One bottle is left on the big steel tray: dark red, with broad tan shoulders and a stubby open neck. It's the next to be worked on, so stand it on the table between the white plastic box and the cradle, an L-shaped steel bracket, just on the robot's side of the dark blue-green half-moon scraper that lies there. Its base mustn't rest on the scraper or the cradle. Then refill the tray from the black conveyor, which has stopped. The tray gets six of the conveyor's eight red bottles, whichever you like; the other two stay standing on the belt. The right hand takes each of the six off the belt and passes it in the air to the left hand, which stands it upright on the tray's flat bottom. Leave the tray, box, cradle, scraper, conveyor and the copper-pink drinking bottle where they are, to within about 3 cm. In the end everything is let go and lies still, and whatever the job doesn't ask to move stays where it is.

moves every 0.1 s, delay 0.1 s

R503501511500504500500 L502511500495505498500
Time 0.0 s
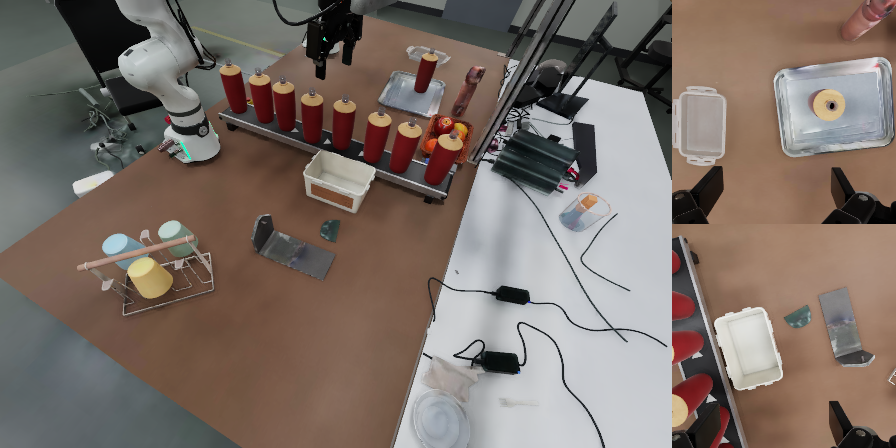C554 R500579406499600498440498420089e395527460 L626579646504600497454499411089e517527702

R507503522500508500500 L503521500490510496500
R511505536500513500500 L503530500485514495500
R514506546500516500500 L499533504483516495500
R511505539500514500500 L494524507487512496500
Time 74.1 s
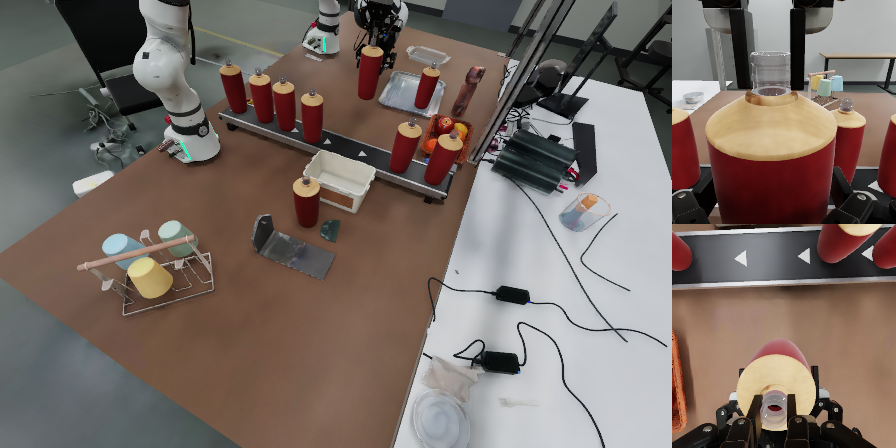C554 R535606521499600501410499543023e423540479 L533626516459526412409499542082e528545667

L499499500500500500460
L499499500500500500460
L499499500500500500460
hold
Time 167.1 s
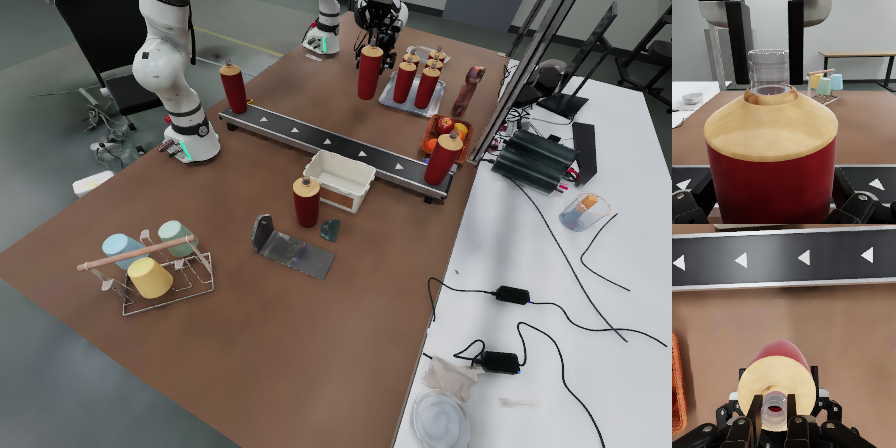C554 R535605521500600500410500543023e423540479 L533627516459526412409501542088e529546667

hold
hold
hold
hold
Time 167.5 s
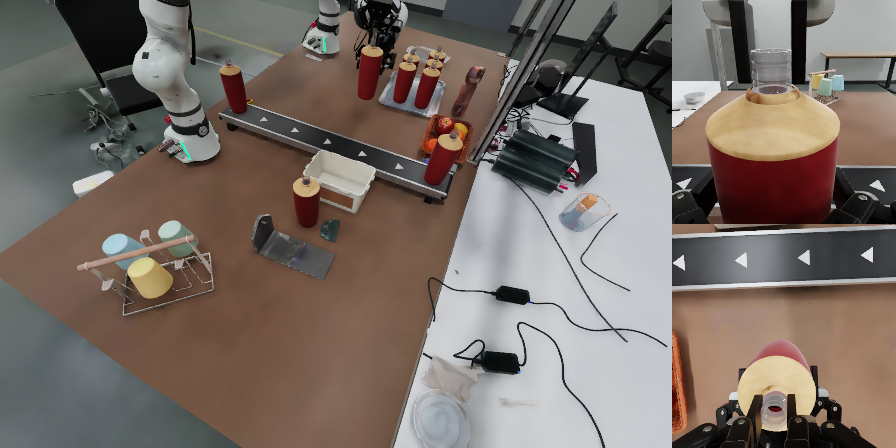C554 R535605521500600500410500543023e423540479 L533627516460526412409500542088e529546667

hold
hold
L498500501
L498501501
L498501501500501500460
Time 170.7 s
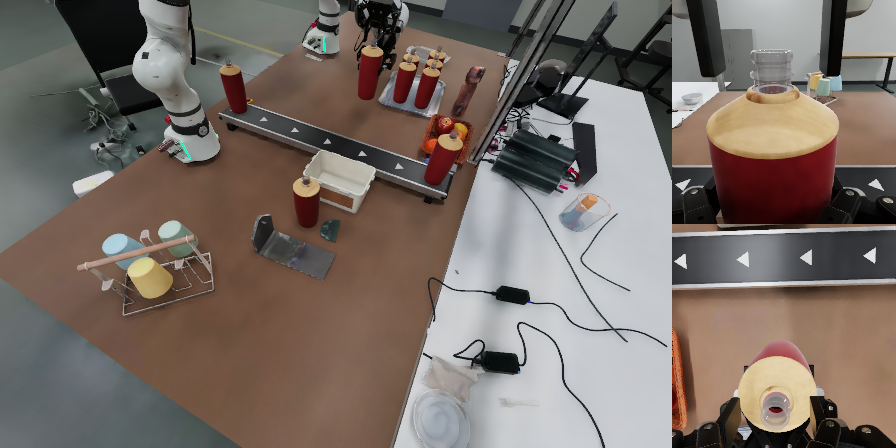C554 R535606520500600500409500542060e422540479 L533627516459526413410500543077e530546668

R489490478 L514499527
R488490477 L514499529
R482487470 L519495536500498500490
R477486465 L522492539
R475487463 L523490539
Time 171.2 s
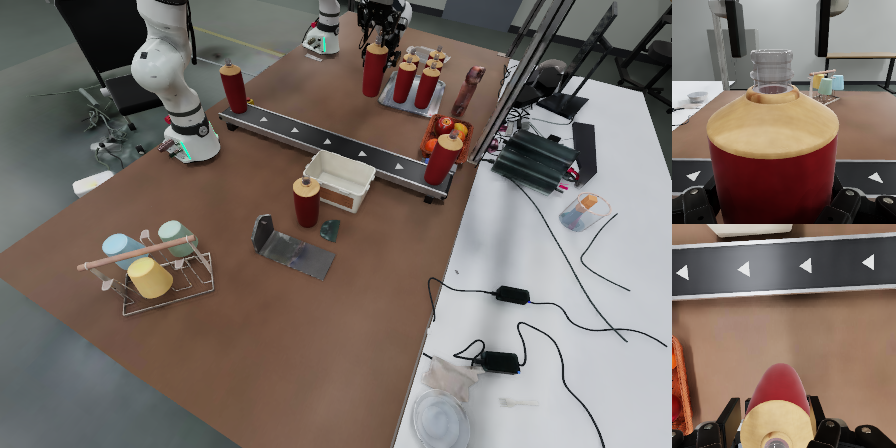C554 R534604514500600500410499544060e420538477 L539626522460526412409500542077e530543671

R473488459 L526488540
R473489458 L527487539
R475491459 L526488538501500500490
R476491459 L526488538
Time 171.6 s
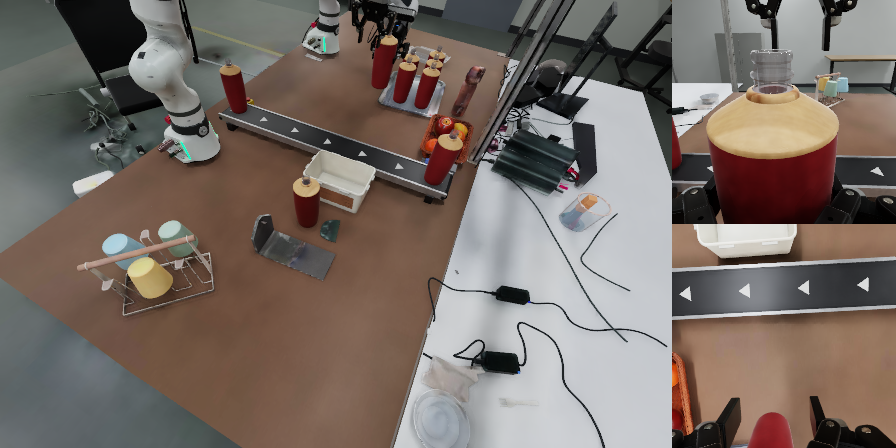C554 R528601503498600500410499544060e413533474 L549622532462524411408500540077e528539678

R476492460 L526489538
R477492462 L525489536
R482494473 L526489536502501500490
R488495484 L527489536
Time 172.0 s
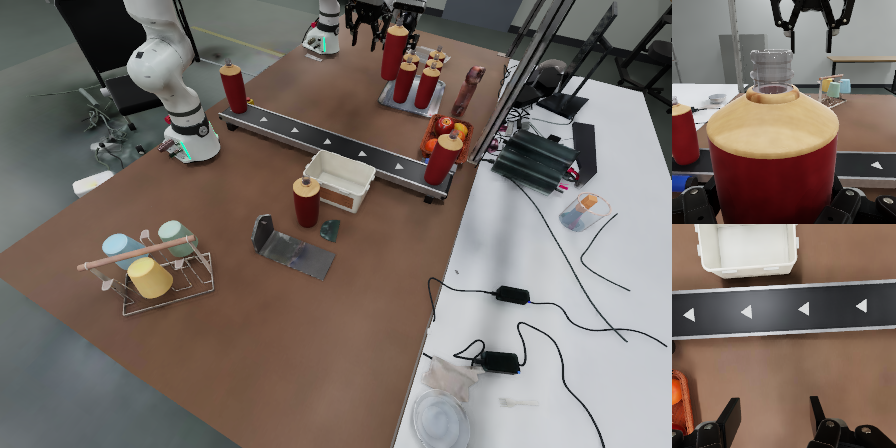C554 R523599492498600500410498544060e406530472 L559618541462524411408500539077e527535683

R492497493 L526489535
R496498498 L526489536502500500490
R497498498 L526490537
R497497498 L524491537
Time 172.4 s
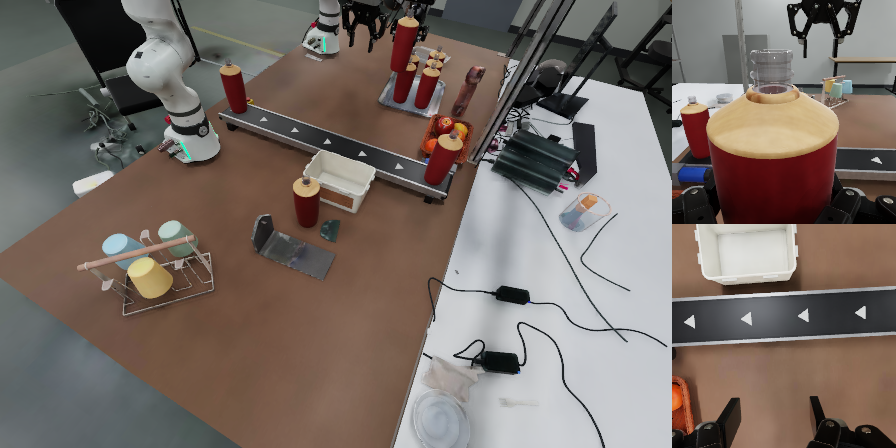C554 R521598490499600500410499544060e403529472 L569613550463524410408500538077e526533688

R497497498 L523493540
R497497498 L522495542501500499490
R498498499 L520496542
L517498545
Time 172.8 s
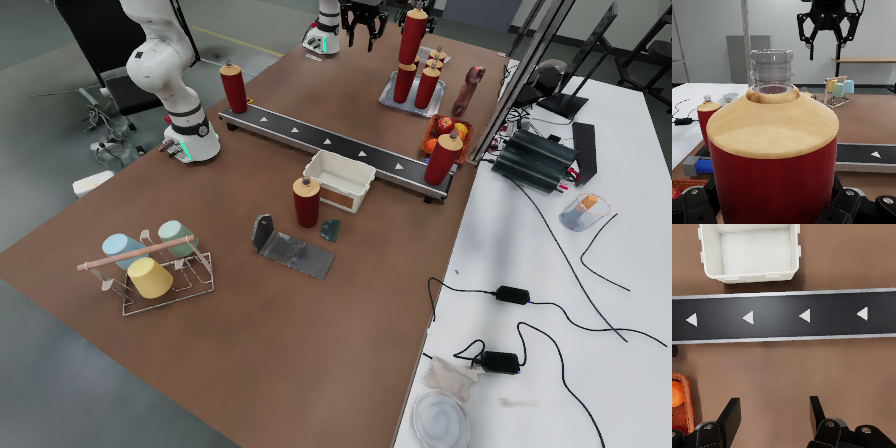C554 R521598489500600500409500543060e402528472 L578610561464524410407500537077e525532692

L514500547
R501501502 L513501546502500500490
R502501501 L512502547
L511502548
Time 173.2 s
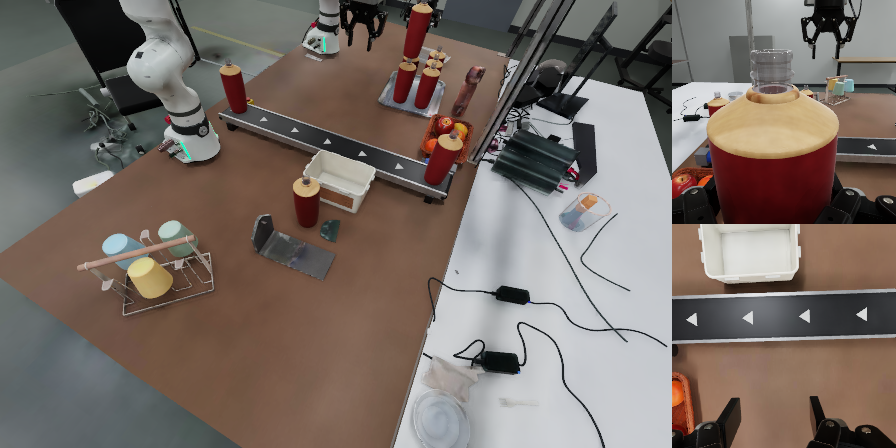C554 R520598489500600500409500542060e401528472 L584609573465525410407500536077e524530696

L510502547
L510503548
L511503548501500499490
L511503547
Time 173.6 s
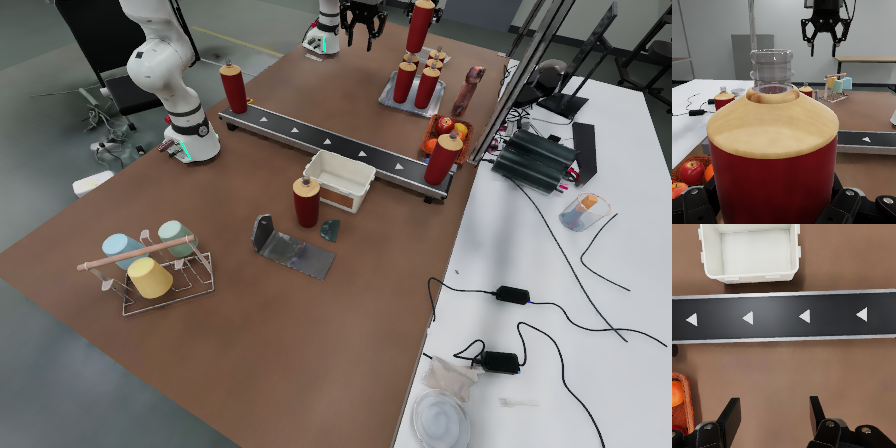C554 R520598489500600500409500542060e401528472 L589609587465525410407499536077e522529699

L511503547
L511503548
L510503546
L511503546
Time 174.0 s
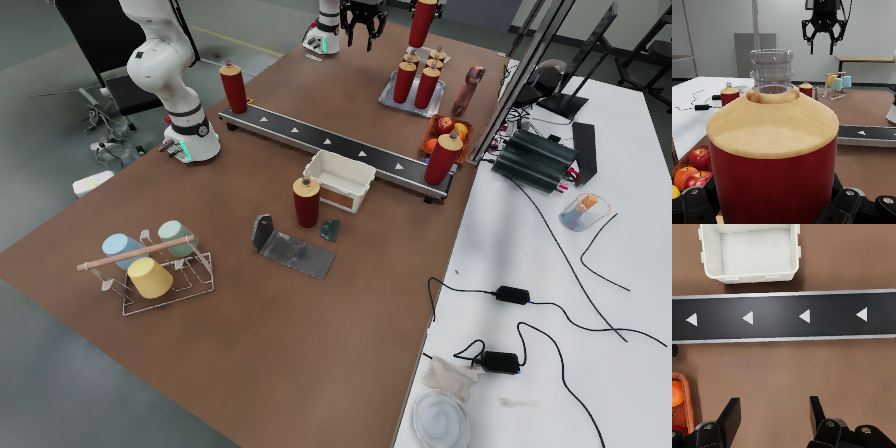C554 R520598489500600500409500542060e401528472 L594609600466525410406499535077e522528703

L511503547
L511503545
L512503546
L513503546
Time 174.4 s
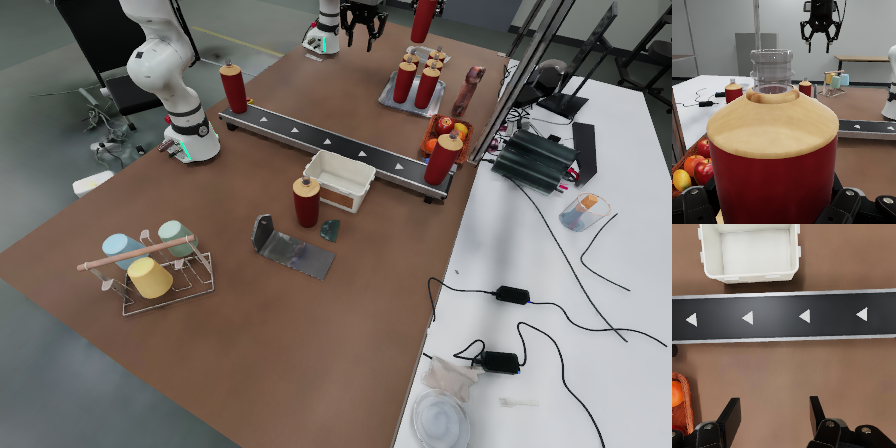C554 R520598489500600500409500542060e401528472 L599609614466525409406498535077e522528706

R501498500 L513503544
L514511541
L514520539
L514526534
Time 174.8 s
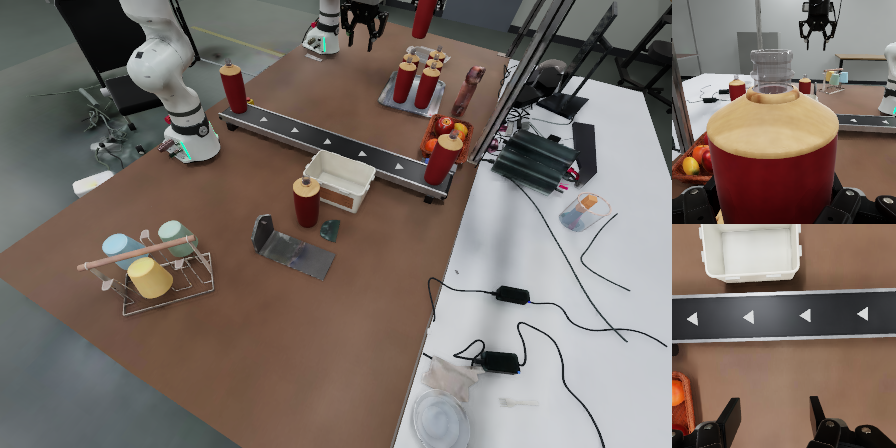C554 R521598489500600500409500542060e401528472 L602609627467526409406499534077e523528708

L511538523
L509547513499503500490
L506551505499503500490
L505554499499503500490
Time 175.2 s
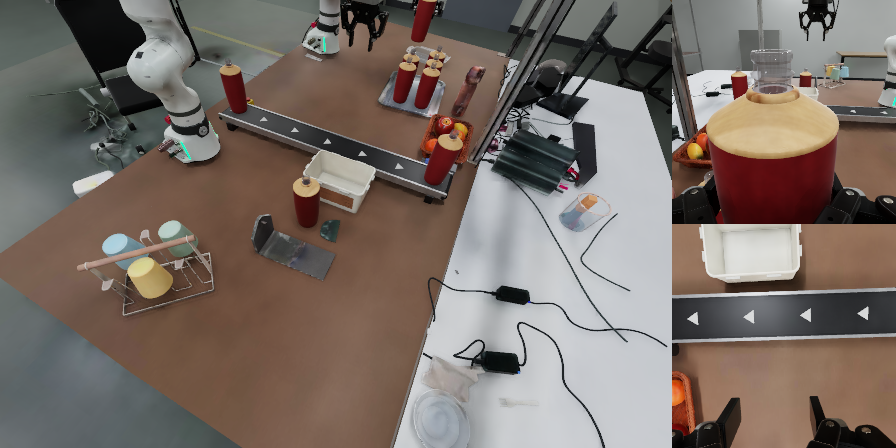C554 R521598489500600500409500542060e401528472 L604618634467526409406499533077e528530709

L505556497500503499490
L504554495500502498490
L503555493500502498490
L502555490500502498490
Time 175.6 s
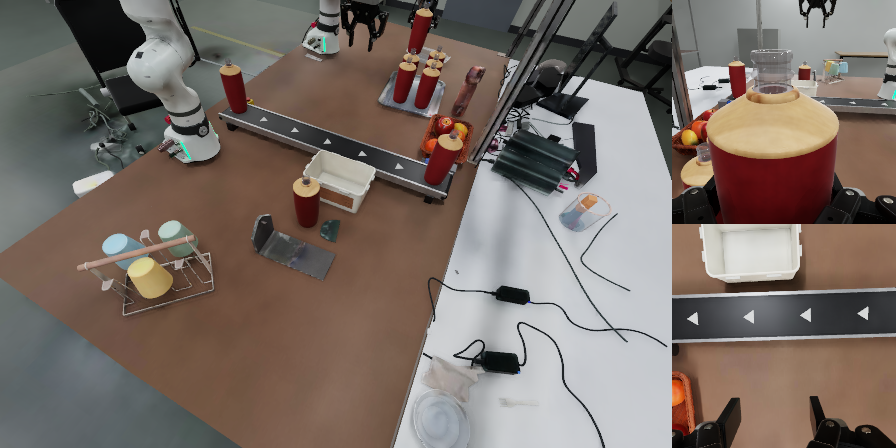C554 R521598489500600500409500542060e401528472 L604632635467526409406498534077e537535709

L502553489
L502554489
L502553489
L503550489
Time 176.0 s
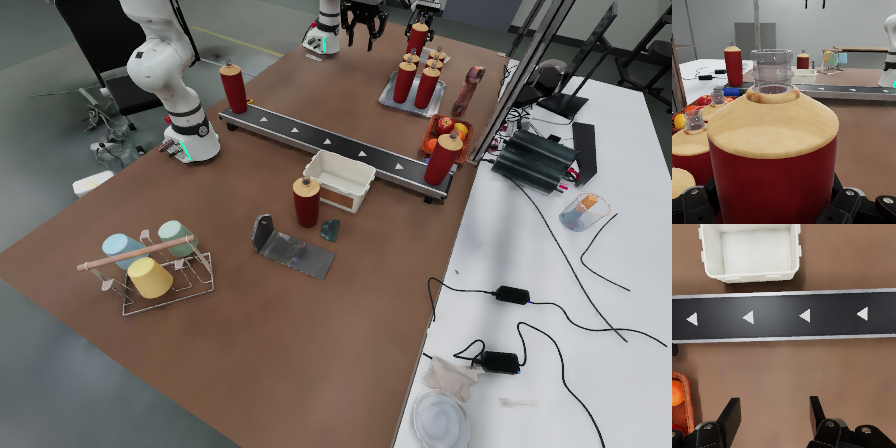C554 R521598489500600500409500542060e401528472 L603646634466527410406498535077e544539708

L504539489
L504534490
L504529490
L503526491
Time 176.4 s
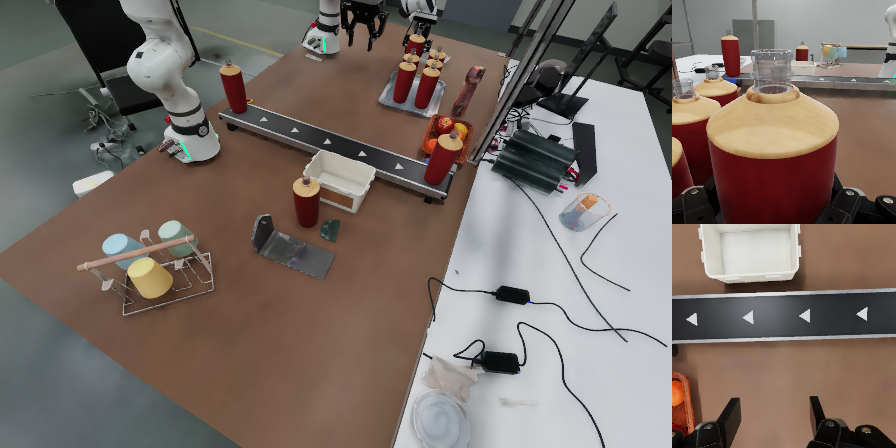C554 R521598489500600500409500542060e401528472 L603657633465527410407498536077e551545707

L503524491
L502522491
L502519492
L502517492e513513504
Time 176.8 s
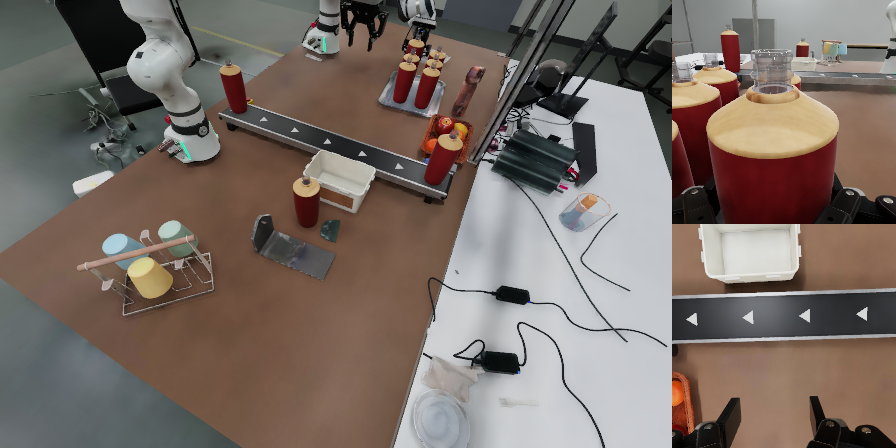C554 R521598489500600500409500542060e401528472 L603661632465527410407498536077e553548706

L501517492e513513504
L501517493
L501516495497500499490
L501514497497500499490
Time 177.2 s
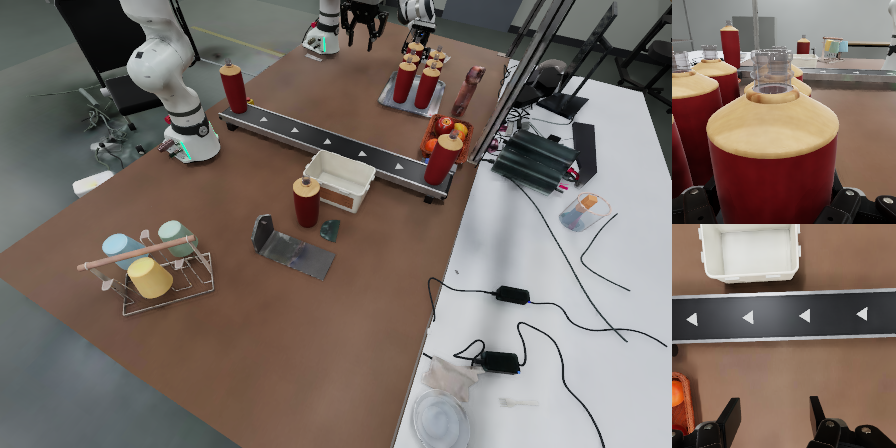C554 R521598489500600500409500542060e401528472 L603664631465528410407498536077e555549706

L501511497497500499490
L501509497497500499490
L501507496
L500506496
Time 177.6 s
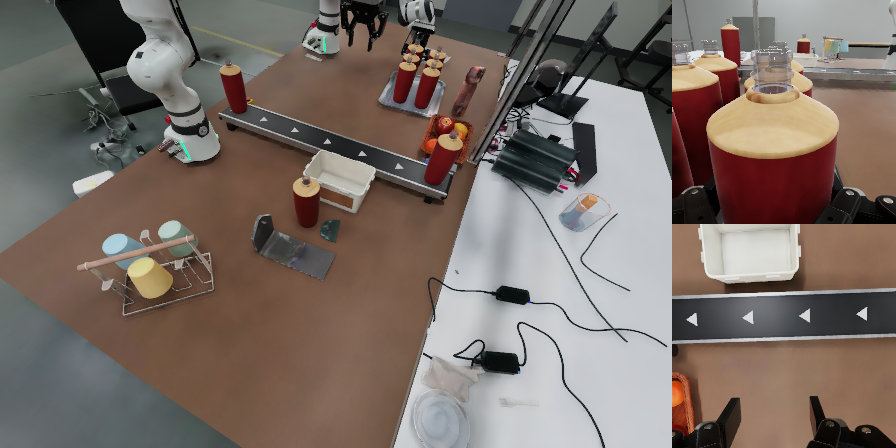C554 R521598489500600500409500542060e401528472 L604666631465527410407498536077e556551707

L500506497
L501505498
L501503499
hold
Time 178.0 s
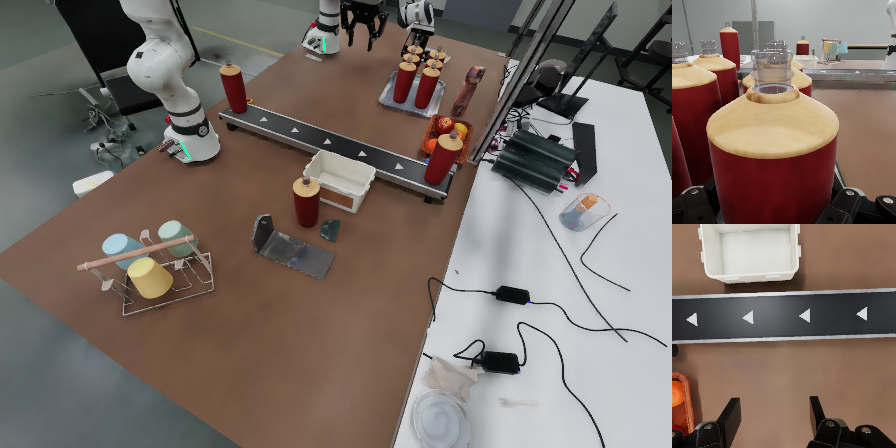C554 R521598489500600500409500542060e401528472 L603667630465525410407499536077e558552707

hold
hold
hold
L500501500501500500514
L499501500501500500512
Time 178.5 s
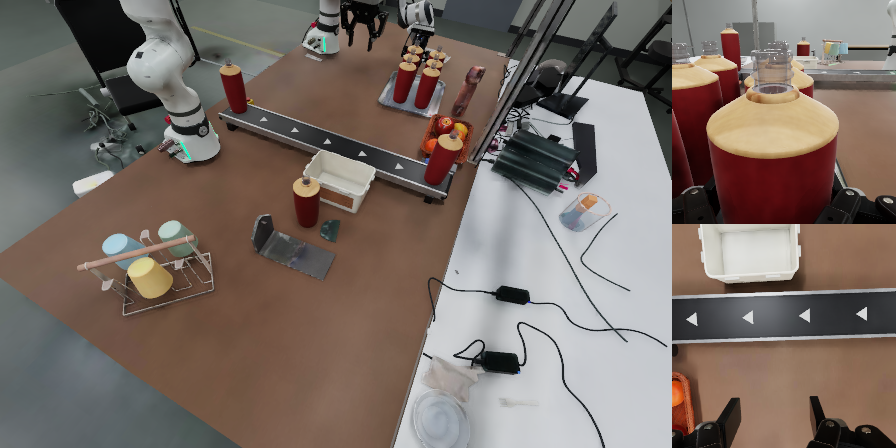C554 R521598489500600500409500542060e401528472 L604667630465525410407500536077e558552708

L499501500501500500512
L499501500501500500507
L498502501
L498502501
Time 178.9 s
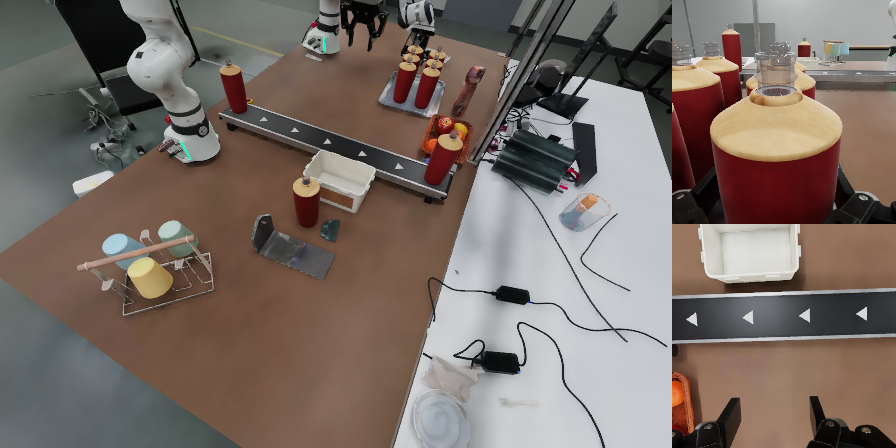C554 R521598489500600500409500542060e401528472 L604667630466525409406500535089e558552708

L498502501
L498502501
L498502501
L498502501
L498502501
L501492511
L505482521
L508466530
L509452537
L508442538
L506437537
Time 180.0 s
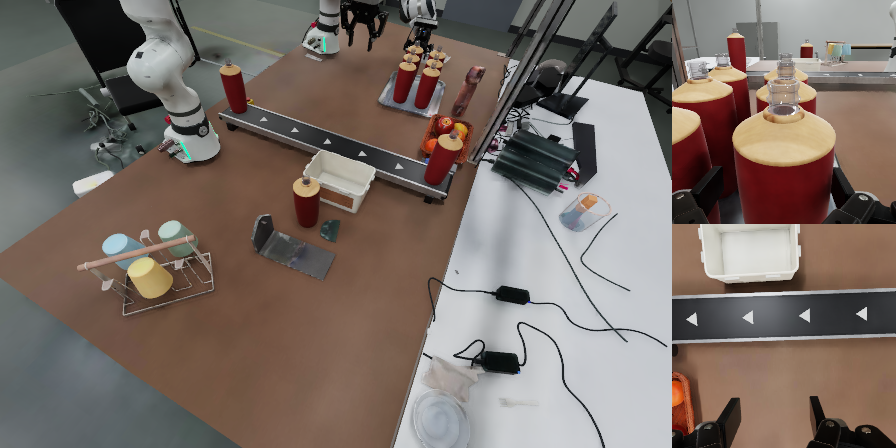C554 R521598489500600500409500542060e401528472 L608660636467526409406500534089e554548709

L503437533
L501438531
L500441529
L500444529
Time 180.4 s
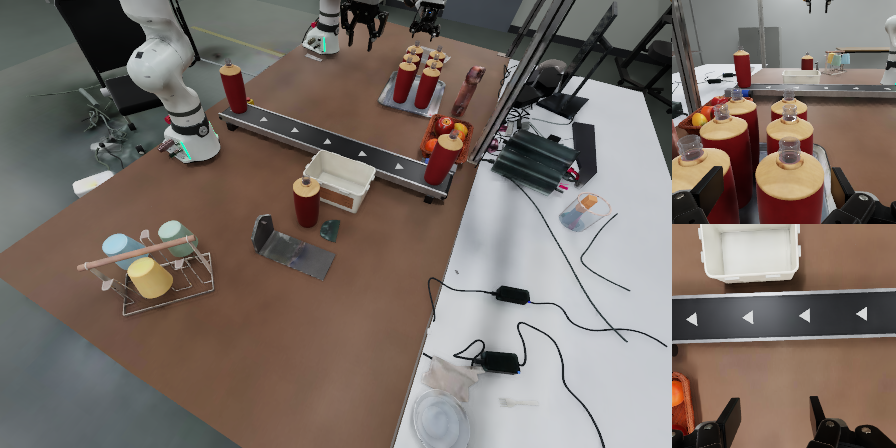C554 R521598489500600500409500542060e401528472 L612641645468525409406501534089e546541713

L498462522
L497479516501503501500
L496493510501503501500
L495500507501503502500
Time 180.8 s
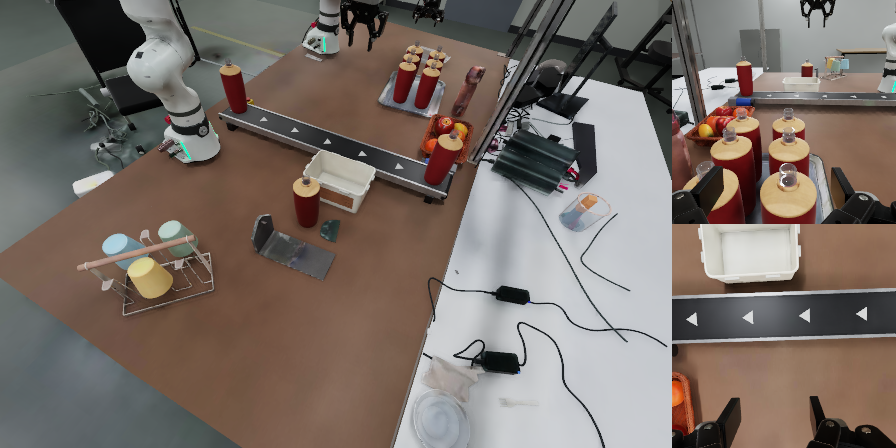C554 R521598489500600500409500542060e401528472 L613629649468526409406502533089e540536714

L495501507501503502500
L495501507500503502500
L498500506
L500500505
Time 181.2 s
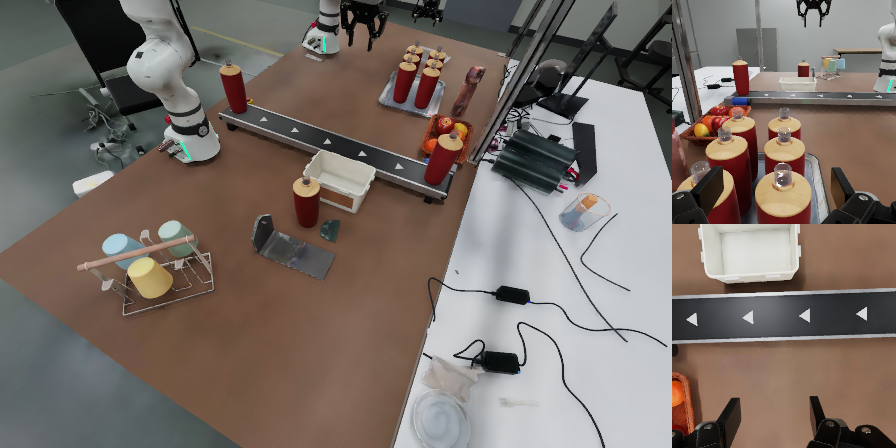C554 R521598489500600500409500542060e401528472 L611629650466526410406501535089e540536714

L502501503
L503501500
L503501499
L502501498
